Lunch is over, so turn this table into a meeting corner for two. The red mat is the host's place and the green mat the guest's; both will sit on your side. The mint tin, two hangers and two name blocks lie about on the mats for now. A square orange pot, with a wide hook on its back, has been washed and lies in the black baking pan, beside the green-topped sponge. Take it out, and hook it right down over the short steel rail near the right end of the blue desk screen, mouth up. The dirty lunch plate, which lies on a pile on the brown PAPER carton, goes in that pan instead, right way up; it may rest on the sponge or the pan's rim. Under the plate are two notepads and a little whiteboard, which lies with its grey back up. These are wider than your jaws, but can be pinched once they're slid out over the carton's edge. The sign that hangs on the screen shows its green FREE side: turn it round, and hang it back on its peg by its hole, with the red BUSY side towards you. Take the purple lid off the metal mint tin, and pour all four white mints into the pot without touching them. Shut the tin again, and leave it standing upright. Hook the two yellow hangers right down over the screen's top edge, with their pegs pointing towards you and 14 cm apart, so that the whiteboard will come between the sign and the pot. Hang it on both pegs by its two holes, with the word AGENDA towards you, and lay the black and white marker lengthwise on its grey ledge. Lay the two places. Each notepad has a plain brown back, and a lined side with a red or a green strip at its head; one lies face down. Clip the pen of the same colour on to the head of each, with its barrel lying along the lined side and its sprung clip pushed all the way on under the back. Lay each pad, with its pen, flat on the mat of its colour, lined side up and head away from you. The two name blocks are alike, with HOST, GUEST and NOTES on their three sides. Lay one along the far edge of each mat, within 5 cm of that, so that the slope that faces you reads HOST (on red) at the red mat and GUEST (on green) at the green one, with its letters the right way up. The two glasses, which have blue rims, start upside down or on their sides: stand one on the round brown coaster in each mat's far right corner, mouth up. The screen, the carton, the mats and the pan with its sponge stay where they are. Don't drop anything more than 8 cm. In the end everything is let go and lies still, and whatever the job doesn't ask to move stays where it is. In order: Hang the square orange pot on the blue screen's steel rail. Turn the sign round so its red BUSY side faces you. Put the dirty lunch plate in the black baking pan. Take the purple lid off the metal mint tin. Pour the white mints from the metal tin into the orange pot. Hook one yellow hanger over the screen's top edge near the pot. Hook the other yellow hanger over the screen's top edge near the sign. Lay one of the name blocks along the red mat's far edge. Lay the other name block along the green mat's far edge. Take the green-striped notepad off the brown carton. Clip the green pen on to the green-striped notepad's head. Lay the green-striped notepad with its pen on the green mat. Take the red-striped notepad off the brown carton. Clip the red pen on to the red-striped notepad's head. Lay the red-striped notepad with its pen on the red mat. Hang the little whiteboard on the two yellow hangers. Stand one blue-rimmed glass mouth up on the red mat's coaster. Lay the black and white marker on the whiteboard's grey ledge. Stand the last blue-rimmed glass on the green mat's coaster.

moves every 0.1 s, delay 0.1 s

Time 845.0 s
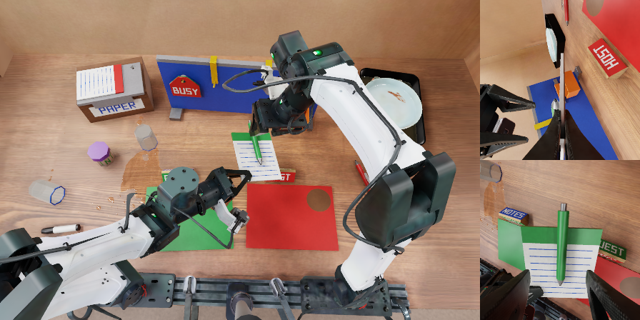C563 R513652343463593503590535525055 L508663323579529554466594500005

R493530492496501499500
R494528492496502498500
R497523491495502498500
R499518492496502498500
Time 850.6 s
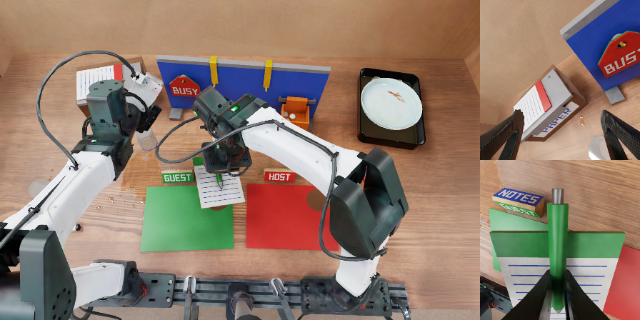C563 R482670325478597502595521522013 L435649375487547587585551485075

R448523468504517487490 L439501542494459470500
R449525467505517487490 L441503543495459471500
R457528475505515490490 L456508538499469478500
R467530482504514493490 L470512534502478485500
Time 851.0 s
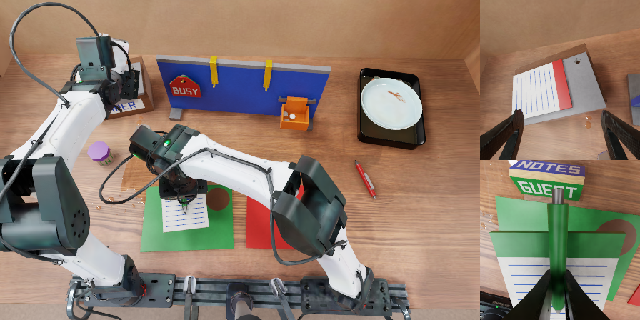C563 R462679312491599504599509514013 L418652390471564571595526515075

R489534492503511494490 L483518525502487492500
R503538499503509494490 L487520522502492496500
R508530502503506495490 L489513514502495498500
R513527499502504494490 L490503508503496499500
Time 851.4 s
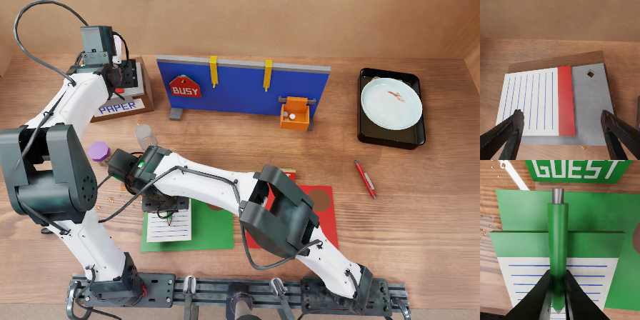C563 R457687310494600505600506507013 L416661397470568567595520523075

R512522498501502495490 L496501502502498500500
R510518498501502495490 L501506499500499500500
R510514498501502495490 L501507498
R509513498501502495490 L498507498
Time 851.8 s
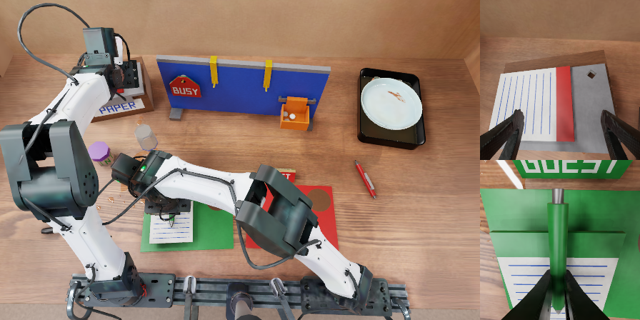C563 R458690310495600505600505506013 L416661397470567568595520523075

R509512498501502496490 L498507497
R509511498501501496490 L498507497
R509511498501501496490 L497507497
R509511498501501496490 L498507498
R508509499502501496490 L498506498
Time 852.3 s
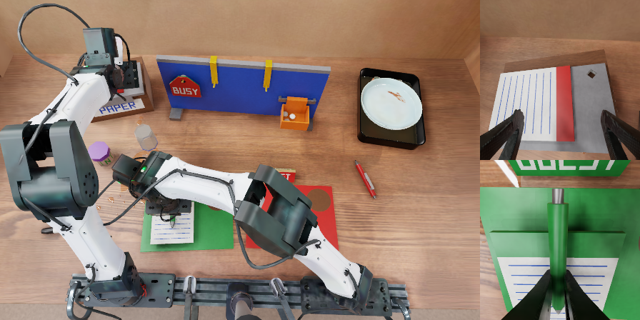C563 R459692310496600505600503506013 L416661397469567567595520523075

R505505500502501498490 L498505498
R502503500 L498504499
L499503499
hold
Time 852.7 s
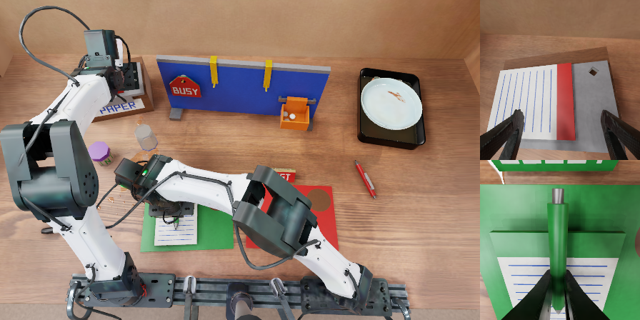C563 R460693310498600506600501505013 L415662397469567567595520524075

hold
hold
hold
R500500499500500500539
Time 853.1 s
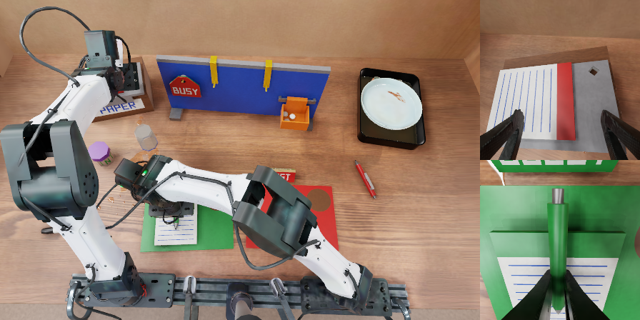C563 R460693310498600506600501505013 L415662397469568567595520524075

R500499499500500500539
R500499499500500500526
R500500500
hold
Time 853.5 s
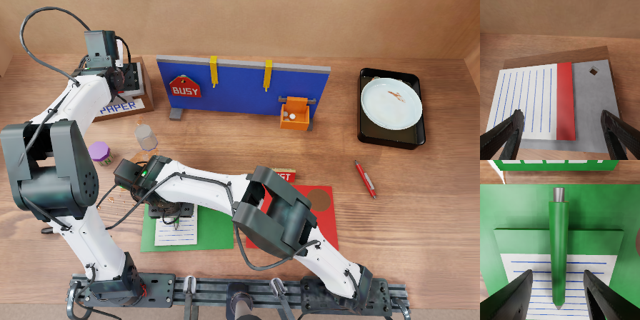C563 R460693310498600506600501505050 L415663397469568567595520524075

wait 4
R496483502501500503500
R491468504502500505500
R495459509502500506500
R496451516503501507500
R521461512499499508500
R541471509496498510500
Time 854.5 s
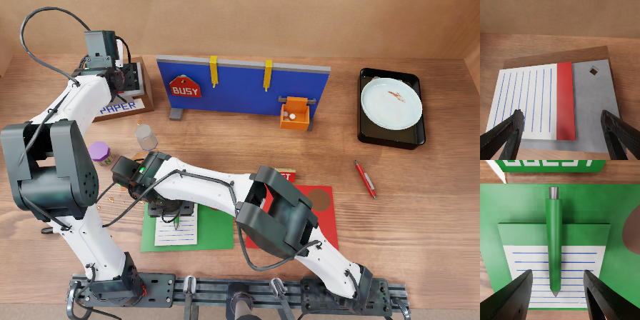C563 R462688310499600506600501505050 L415663397469568567595520524075

R564480506494496510500
R570487504494494511500
R571490502495492512500
R570491501497491513500
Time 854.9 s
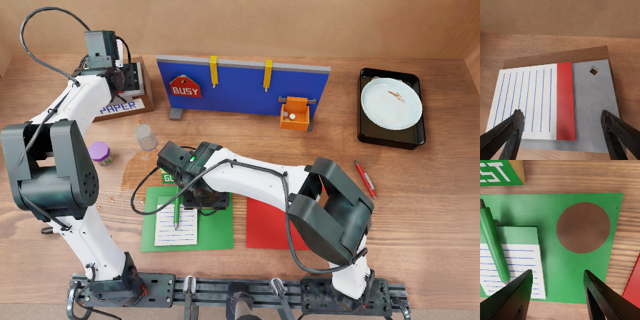C563 R487685312491600503600509504050 L415663397469568567595520524075

R569491502500490514500
R569492501502489515500
R568493502506488514500
R567494502509488514500
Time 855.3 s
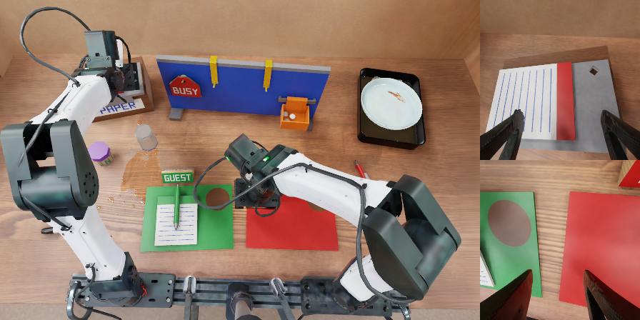C563 R513685313480598505598520506050 L415663397469568567595520524075

R567494503512487512500
R567494503514486511500
R566494504517485509500
R564495505520484507500
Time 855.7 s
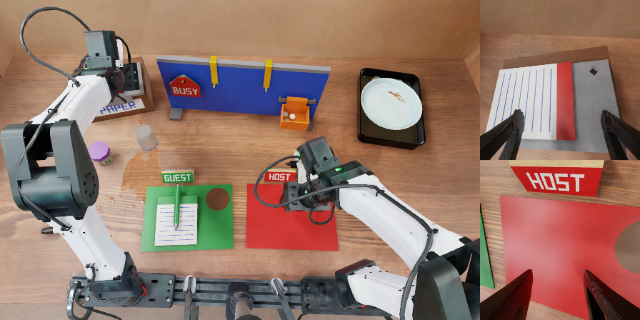C563 R540685314472594517596527509050 L415663397469568567595520524075

R564495504522483503500
R564494504524483501500
R567490510526482497500
R570486515528482493500
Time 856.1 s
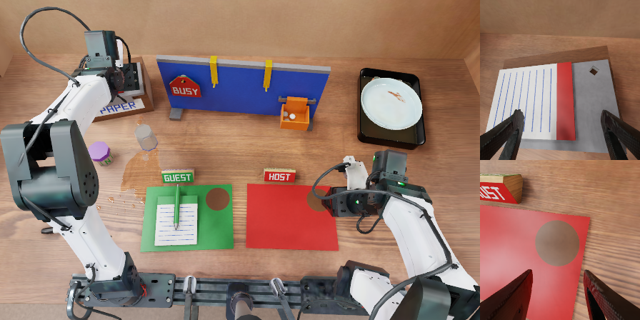C563 R567685314474590535596523513050 L415663397469568567595520524075

R570486515528482489500
R572484517529483486500
R554489513524485487500
R536497507517487491500
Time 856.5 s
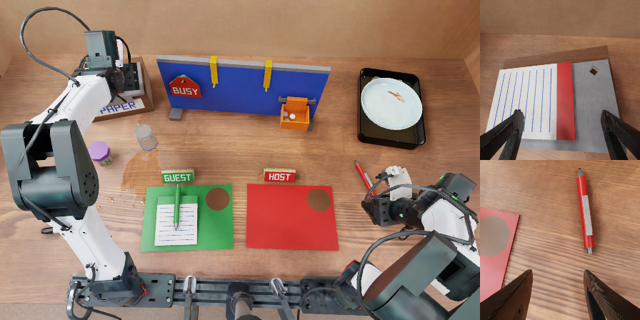C563 R591686315481585550597508522050 L415663397469568567595520524075

R515496505512489495500
R507492507510492497500
R503488509509494498500
R502489509508496500500
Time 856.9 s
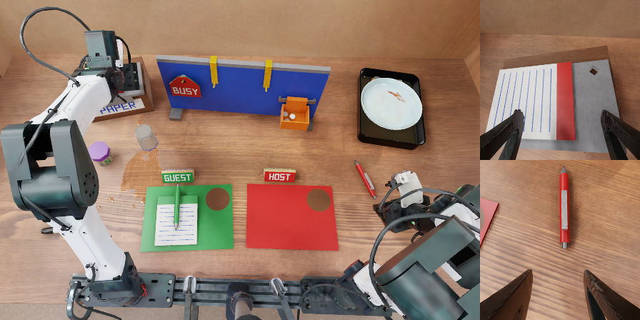C563 R594688314482583552596503529050 L415663397469568567595520524075

R502489508507497500500
R503489508507498501500
R503490507506498501500
R503492506504499500500
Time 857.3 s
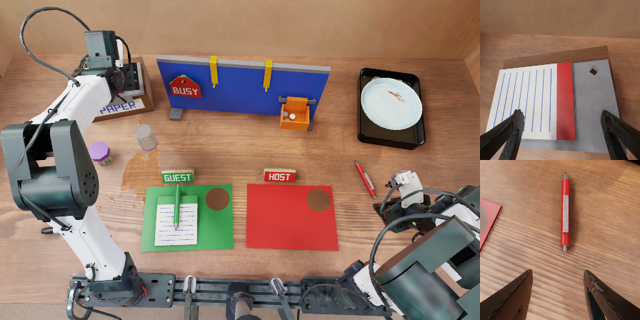C563 R595686315480581555595502531050 L415663397469568567595520524075

R501495504
R500498502
hold
hold
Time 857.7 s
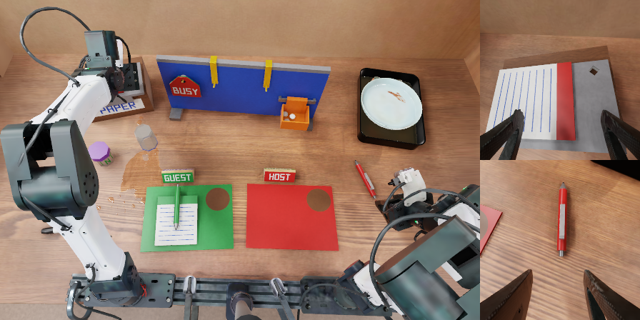C563 R595685316480580557595501532050 L415663397469568567595520524075

hold
L498502502
L497505504
L496507506
L496506506
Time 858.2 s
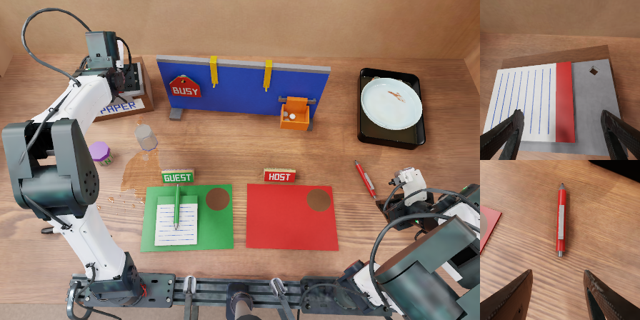C563 R595685316480580557595501532050 L415665397469568566595520524075

L495503507501499500500
L493501507
L492500508
L491498509
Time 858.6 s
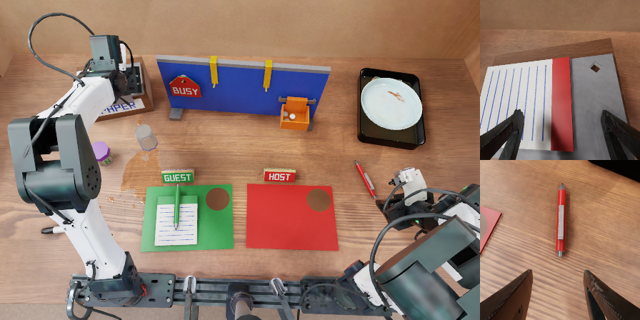C563 R595685316480580557595501532050 L415669398469569565595520524075

L491497510
L492495511503499501500
L493494509
L493496509
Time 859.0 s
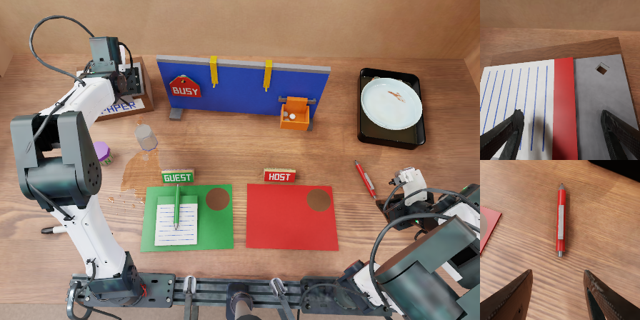C563 R595685316480580557595501532050 L413670400468568566595520525075

L491498509
L491498508
L493498506
L494498504
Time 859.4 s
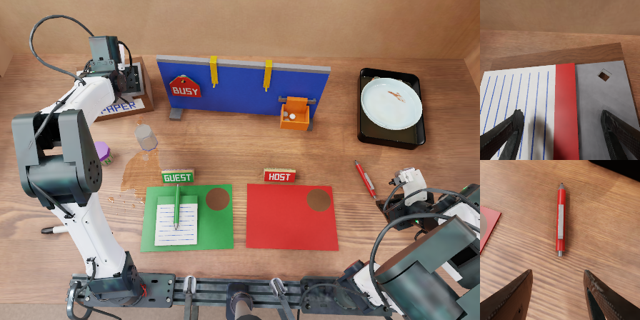C563 R595685316480580557595501531050 L413670401468568566595520526075

L495498504
L495498504
L494498504
L495498503
L497498501
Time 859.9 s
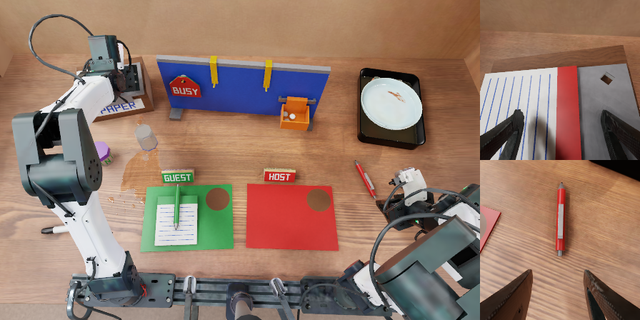C563 R596685316481580557595501531050 L412670402467567566594520526075

hold
hold
hold
hold
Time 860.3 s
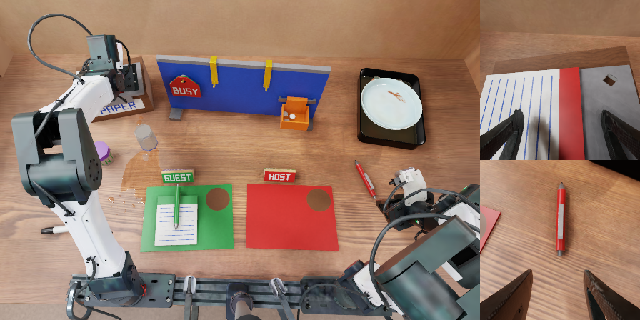C563 R596685316481580557595501531050 L411670402467567566594520526075

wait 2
L501498501
L501499500
L501499501
hold
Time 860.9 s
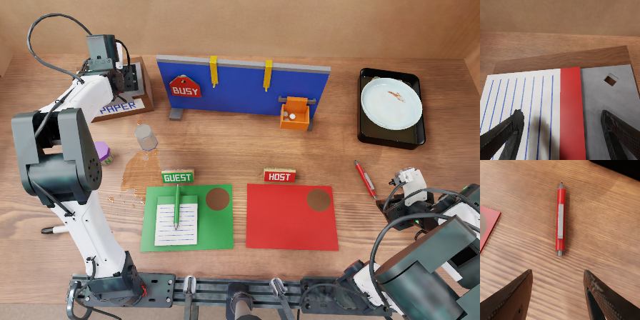C563 R596685316481580557595501531050 L411670402467567566594521526075

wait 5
L498499500500499500482
L495499499500498500482
L493499498500498500491
L491500497500497500500
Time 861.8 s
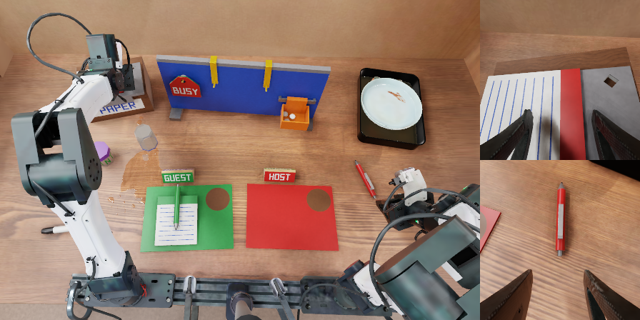C563 R596685316481580557595501531050 L411670402467567566594521526058

L490500497
L491501497
L490500497500497500500
L490500496
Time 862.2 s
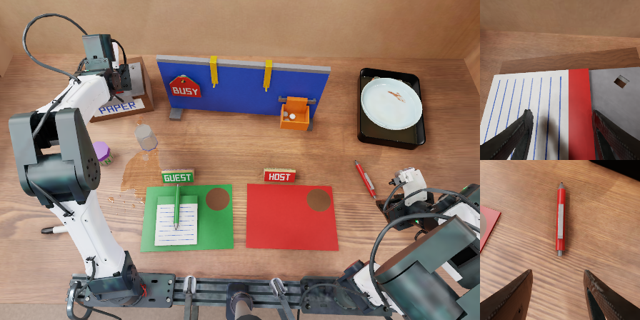C563 R596685316481580557595501531050 L408670402466567566594521528058

L490501496
L489501496499497500500
L489501496499497500500
L490500496
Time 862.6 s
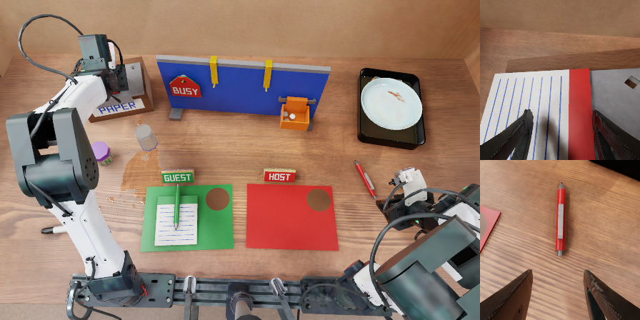C563 R596685316481580557595501531050 L406670401465567565593520529058

L490501496500497500500
L489501495500497500500
L490502495499497500500
L489502495499497500500
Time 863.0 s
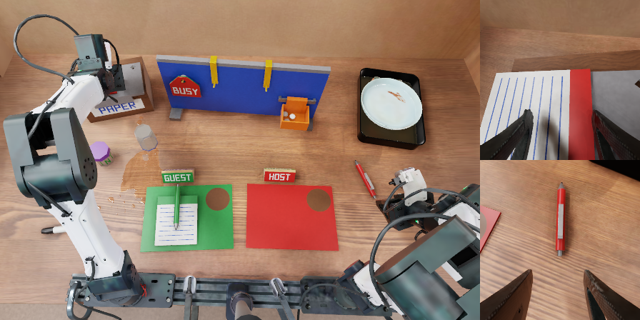C563 R596685316481580557595501531050 L403670401464567564593520531058

L489502495500497500500
L490502495500497500500
L489502495499497500500
L489502495499497500500
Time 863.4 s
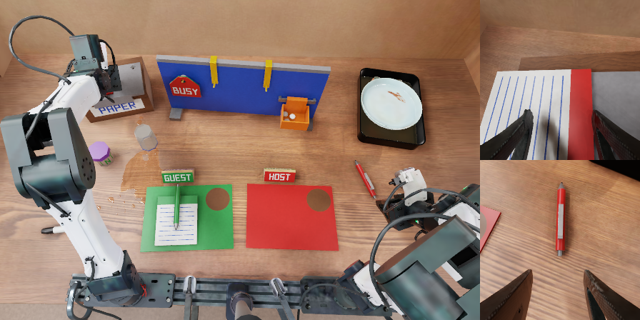C563 R596685316481580557595501531050 L401670400463567564592520532058

L489502495500497500500
L492502496
L495502496
L495503496
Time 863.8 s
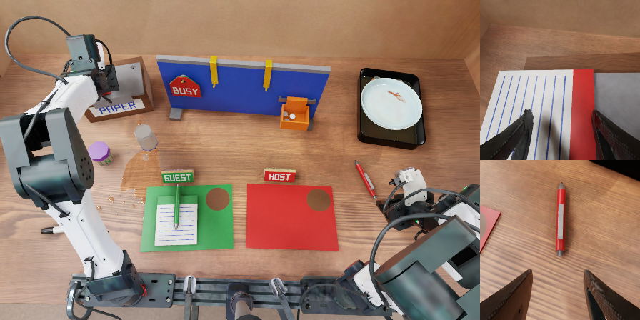C563 R596685316481580557595501531050 L399669400462567564592520534058

L495503496
L495503496
L496503496
L497503497
L500503497
L502503498
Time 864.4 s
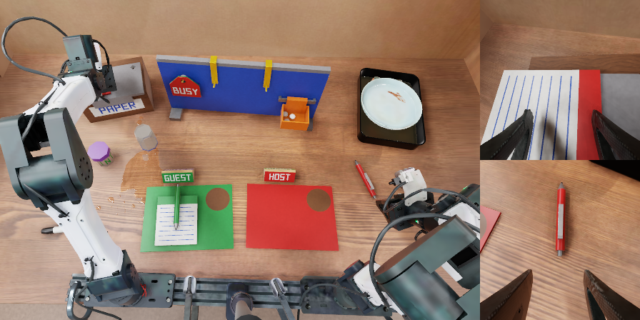C563 R596685316481580557595501531050 L398669399461567563592520535058

L502503498
L502503498
L502503498
L502503498
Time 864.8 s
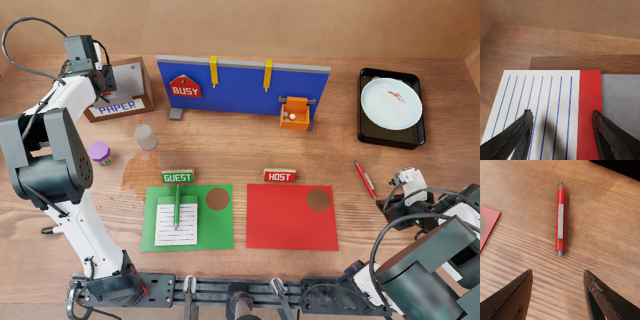C563 R596685316481580557595501531050 L398669399461567563591520535058

L502503498
L501502498
L500502498
L500502498
L500502498
L500502498
L500502498
L500502498
L500502498
L500502498
L500502499
L501502499
hold
L509489499500502500500
L517476499502503500500
